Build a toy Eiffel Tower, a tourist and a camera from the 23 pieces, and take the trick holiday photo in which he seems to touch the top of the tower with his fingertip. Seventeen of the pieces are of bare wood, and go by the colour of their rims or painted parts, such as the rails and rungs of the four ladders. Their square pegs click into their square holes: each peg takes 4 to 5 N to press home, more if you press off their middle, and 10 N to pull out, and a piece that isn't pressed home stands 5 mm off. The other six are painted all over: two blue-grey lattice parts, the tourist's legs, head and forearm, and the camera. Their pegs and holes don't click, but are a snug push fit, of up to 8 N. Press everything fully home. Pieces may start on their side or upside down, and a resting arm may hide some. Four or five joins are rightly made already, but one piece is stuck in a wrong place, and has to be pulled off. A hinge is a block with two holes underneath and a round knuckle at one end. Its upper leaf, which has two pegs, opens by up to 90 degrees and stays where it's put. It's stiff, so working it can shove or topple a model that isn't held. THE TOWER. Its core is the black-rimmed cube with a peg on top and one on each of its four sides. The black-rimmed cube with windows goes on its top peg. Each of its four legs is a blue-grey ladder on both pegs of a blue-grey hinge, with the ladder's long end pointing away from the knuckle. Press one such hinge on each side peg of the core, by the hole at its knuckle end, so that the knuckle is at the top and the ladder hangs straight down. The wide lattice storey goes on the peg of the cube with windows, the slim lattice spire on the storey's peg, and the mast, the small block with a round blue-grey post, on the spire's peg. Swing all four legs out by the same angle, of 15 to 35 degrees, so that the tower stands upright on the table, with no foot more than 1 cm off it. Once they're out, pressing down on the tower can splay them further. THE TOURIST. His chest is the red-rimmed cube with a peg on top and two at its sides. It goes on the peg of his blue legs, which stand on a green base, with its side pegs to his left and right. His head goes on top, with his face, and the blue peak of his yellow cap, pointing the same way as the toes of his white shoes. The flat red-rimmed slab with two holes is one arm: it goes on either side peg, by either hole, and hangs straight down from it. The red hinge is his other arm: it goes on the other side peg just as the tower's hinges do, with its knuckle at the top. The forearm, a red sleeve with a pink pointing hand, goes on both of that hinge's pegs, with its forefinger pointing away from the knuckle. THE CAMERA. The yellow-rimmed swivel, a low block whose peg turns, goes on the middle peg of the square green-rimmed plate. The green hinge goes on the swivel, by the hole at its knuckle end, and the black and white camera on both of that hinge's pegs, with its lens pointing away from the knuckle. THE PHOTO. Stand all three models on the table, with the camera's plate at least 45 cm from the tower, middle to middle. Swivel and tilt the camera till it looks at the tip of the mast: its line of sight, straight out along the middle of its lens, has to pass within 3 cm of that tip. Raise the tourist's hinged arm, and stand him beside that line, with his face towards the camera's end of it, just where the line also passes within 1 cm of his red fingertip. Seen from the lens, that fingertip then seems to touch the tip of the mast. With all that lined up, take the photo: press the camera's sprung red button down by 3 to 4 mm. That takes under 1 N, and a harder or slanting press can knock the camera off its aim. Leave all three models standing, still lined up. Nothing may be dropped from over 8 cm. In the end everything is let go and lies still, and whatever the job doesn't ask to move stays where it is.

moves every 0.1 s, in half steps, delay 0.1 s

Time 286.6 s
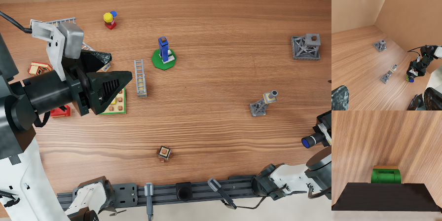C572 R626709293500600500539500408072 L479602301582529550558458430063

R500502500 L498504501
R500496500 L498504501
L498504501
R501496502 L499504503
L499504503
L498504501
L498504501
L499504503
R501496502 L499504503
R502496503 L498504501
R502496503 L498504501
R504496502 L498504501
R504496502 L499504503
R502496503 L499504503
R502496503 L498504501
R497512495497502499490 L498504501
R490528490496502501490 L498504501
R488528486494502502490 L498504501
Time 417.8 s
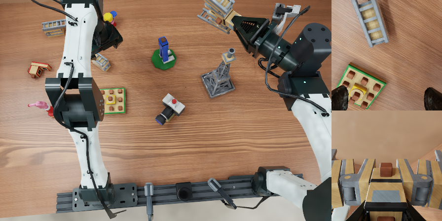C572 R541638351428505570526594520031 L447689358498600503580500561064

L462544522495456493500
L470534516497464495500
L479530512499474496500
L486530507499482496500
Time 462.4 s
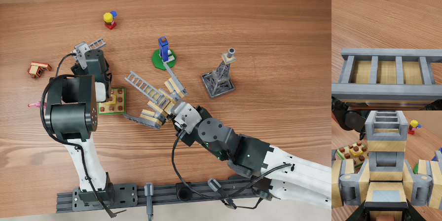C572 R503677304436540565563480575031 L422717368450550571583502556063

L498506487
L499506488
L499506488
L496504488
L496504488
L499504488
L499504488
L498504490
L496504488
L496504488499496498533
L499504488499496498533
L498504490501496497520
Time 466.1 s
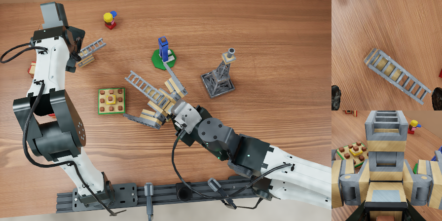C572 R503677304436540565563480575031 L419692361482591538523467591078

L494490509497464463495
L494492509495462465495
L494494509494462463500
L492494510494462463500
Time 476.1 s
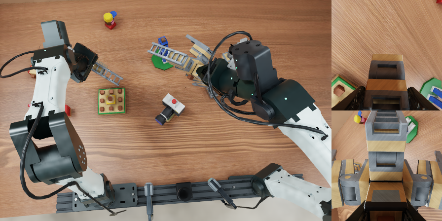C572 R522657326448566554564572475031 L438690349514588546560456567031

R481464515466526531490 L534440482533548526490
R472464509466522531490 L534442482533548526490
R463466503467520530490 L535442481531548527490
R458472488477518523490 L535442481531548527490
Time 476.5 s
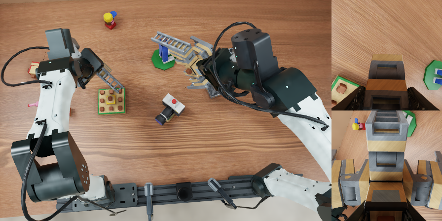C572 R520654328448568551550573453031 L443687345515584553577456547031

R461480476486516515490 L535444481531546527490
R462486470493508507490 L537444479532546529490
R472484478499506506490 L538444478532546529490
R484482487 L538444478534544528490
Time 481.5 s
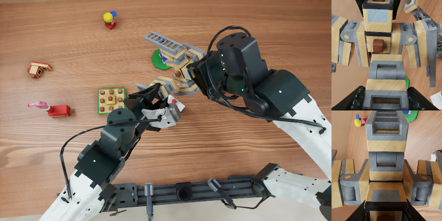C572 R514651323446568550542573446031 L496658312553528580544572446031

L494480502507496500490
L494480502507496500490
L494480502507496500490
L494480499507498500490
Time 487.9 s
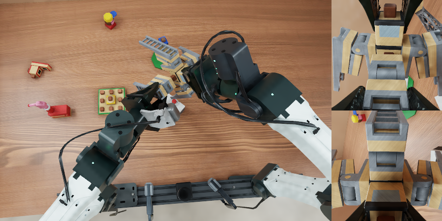C572 R511653321446568549543573447031 L495657312551526582545573449031

L500492500
L501494502
L501494502
L501494502
L501494502
L501494502
L501494502
L500494500
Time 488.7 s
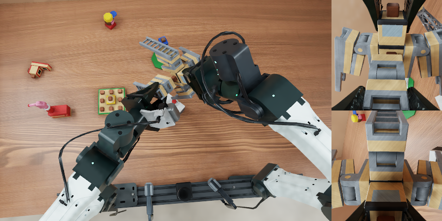C572 R511654321446568549544573447031 L495656312551525582545574449031

L500496500
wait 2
R498494501
R497490499503500501490
R497484499
R497480499
R497480499
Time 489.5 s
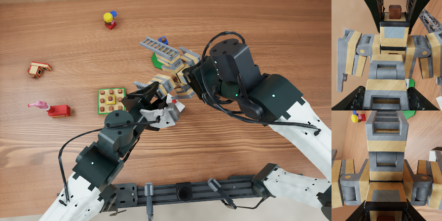C572 R511654321446569549544572447031 L495656312551525582545574449031

R496478501
R494476502
R494476502
R494476502
R494478502
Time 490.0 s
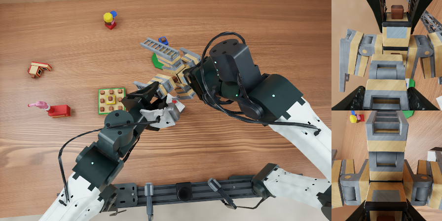C572 R512654321447569549544572447031 L495656312551525582545574449031

R494482502
R496490501
R497494502
R497494502
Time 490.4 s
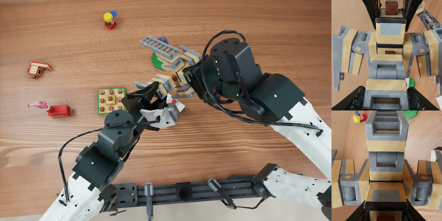C572 R511652321446568550544573448031 L495656312551525582545574449031

R497494502
R497494502
R497494502
R498496501
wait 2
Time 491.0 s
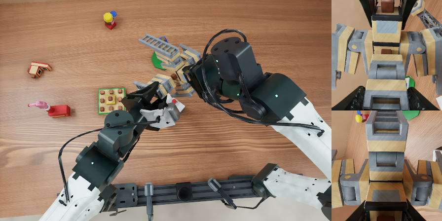C572 R511651321446567551543574448031 L495656312551525582545574449031

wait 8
R496502498
R494500495500498500490
R493500493
R493500493500496500490
R492500491
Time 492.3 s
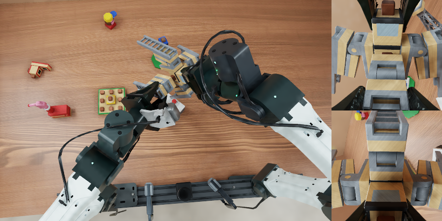C572 R510651320445567550544574449031 L495656312551525582545574449031

R490500492
R496500498
R505500507
R506500505
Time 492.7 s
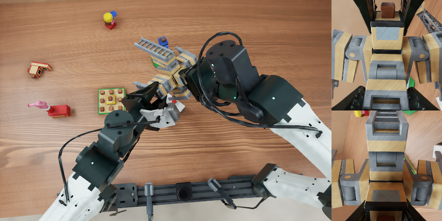C572 R509651319445567549545574450031 L495656312551525582545574449031

R506502505
R503500505
R502500503
hold
R502500503
R503502505
R503500505
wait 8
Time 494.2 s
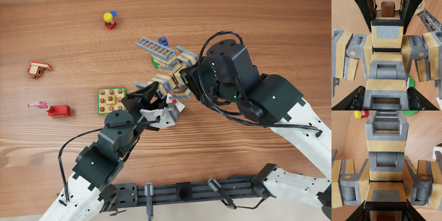C572 R509651320445567550545574450031 L495656312551525582545574449031

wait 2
R486498487497496502490 L502500499
R475498474495490506490 L505502497500504500490
R468496464493488507490 L505502497
R462494456492486510490 L508502497499504498490
R460494452491484511490 L509502496497506499490
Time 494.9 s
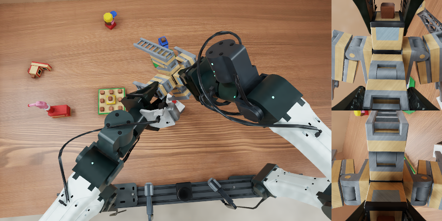C572 R508651319445568549545573450031 L495656313551525582545574450031

R455492446489480512490 L511502495499506498490
R452490441487474514490 L513500494499508498490
R451490437487472516490 L513498494499510498490
R451490437487472516490 L515498494499510498490
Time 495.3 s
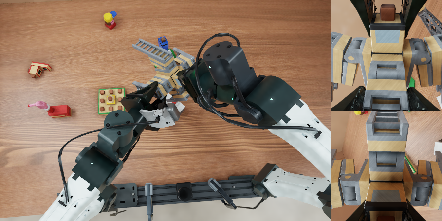C572 R507651318445568549545573449031 L495656312551525582545574450031

R451490437487472516490 L515498494499510498490
R461494451489478512490 L511498495501508497490
R472494463492484510490 L508498497501506497490
R478496472493488507490 L506498498501504497490
R482498478495492506490 L505498497
R487498485496494505490 L503498498502504499490
R487498485496494505490 L503498498
R491498487498496504490
R495500493499500503490 L502498499500502500490
R498500497500502500490
R503502501500504500490 L500498500
R505500504502506499490 L500498500502500499490
R504502502
R504502502
R504502502
R504502502
R504502502
R504502502
hold
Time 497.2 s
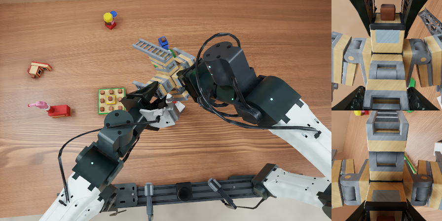C572 R508651318445567549545574450031 L495655313551525582545574450031

hold
hold
hold
R503502501
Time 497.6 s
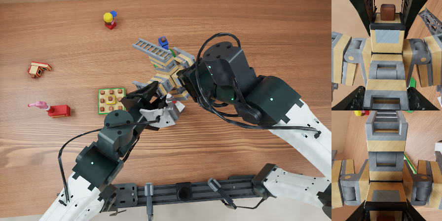C572 R508651318445567549545574449031 L495655313551525582545574450031

R503502501
R503502501
R503502501
R503502501 L501502497497496502490
L502498496493494505490
L502498496491488508490
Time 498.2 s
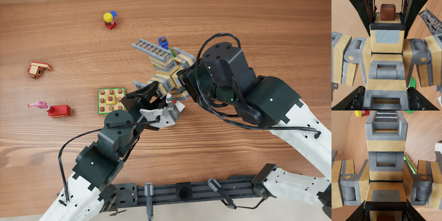C572 R508651318445567550545574449031 L495655313550526583545574450031

L501496497490484510490
R504502502 L502490499490482510490
L502490499490482510490
L502490499490482510490
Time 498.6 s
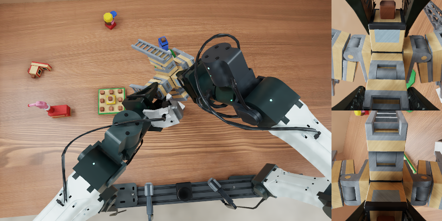C572 R507651318445567549545574449031 L495655312540533585545574450031

L502490499490482510490
L502490499491482508490
L502490499493482507490
L500490500493486505490
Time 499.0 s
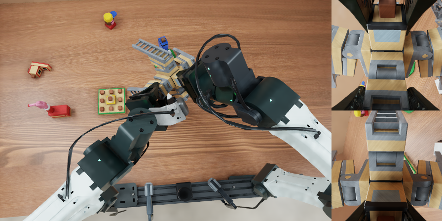C572 R508651318446568550545573449031 L495655312530540586544574450031

L500492500495490503490
L500494500497494502490
L502494499
L502492499
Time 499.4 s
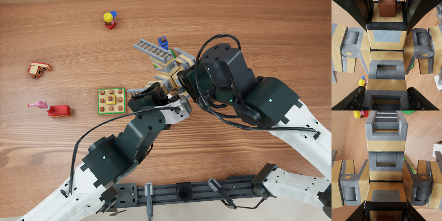C572 R508651318446568550545573449031 L495655312527542586545574450031

L502494499
L502494499
L502494499
L502494499
L502494499
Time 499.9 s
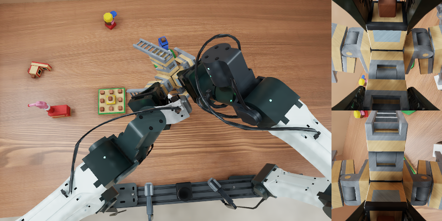C572 R508651318446568550545573449031 L495655312527543586545574450031

L502494499
L502494499
L500496500
L500496500
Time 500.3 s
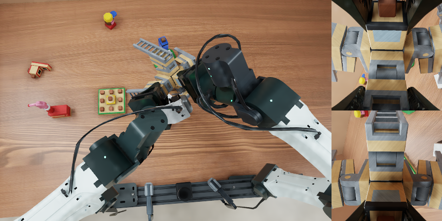C572 R508651318446568550545573449031 L495655312526543586544574450031

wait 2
L500496500
L500496500
L500496500
L502496499
hold
L500498500501502497490
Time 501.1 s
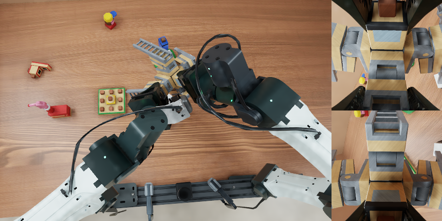C572 R508651318446568550545574449031 L495655312526543586544574449031

L498500501502504499490
hold
L500500500503506498490
L500502500503506498490
hold
R499504498 L499506498
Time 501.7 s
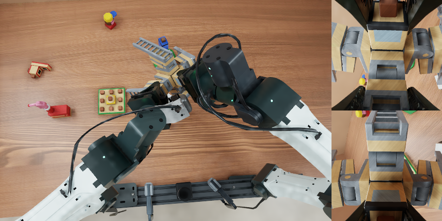C572 R508650318445567550544574450031 L495654312527543586545574449031

R499504498 L499506498
R499504498 L499506498
R499504498 L499506498
R499504498 L499506498
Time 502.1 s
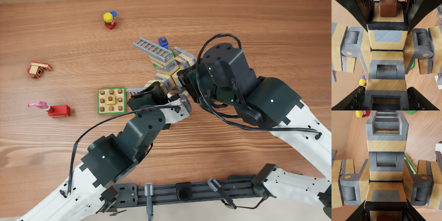C572 R508650318445567550544574450031 L495654312527543586544574449031

R499504498 L499506498
R499504498 L499506498
R499504498 L499506498
R499504498 L499506498
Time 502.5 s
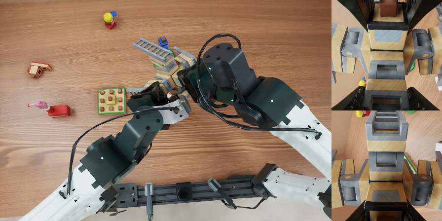C572 R508650318445567550544574450031 L495655312529541586545574450031

L499506498
L500506500
L500506500
R501504502 L500504500
L500504500
R501504502 L500504500
L500504500
L500504500
L499502498498498501490
L501500497
hold
L497498499498496501490
L500498500
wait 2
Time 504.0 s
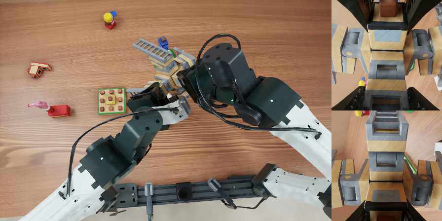C572 R508651318445567550545574449031 L495655311529542586545574449031

hold
L500498500
L497498499
L498496501498498501490
L498496501
R501496502 L498494501
